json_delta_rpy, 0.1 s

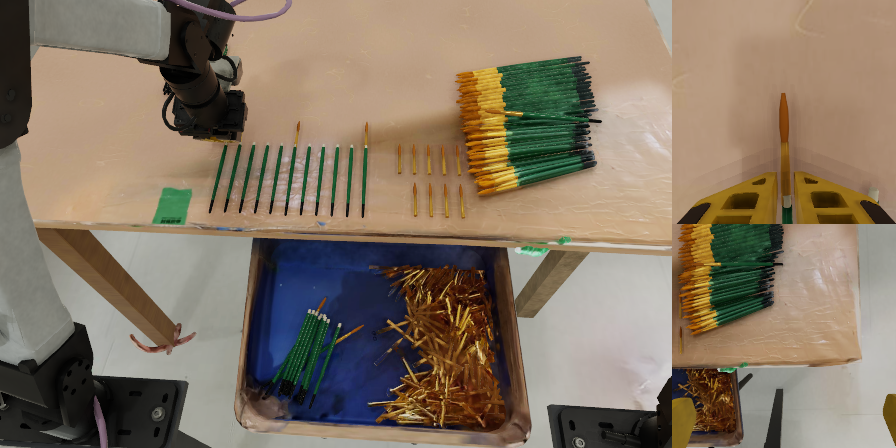R 270 -355 311, 46 0 -89, 0 -100 0, 94. L 414 231 16, 28 1 -96, 0 -100 -1, 8. Camera -85 2 561, 53 7 -84, 7 -100 -4

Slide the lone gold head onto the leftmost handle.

{"left": {"position": {"x": 0.1, "y": -0.1, "z": -0.5}, "rotation": {"roll": 0.3, "pitch": 0.0, "yaw": 0.0}, "grip": 0.15}}
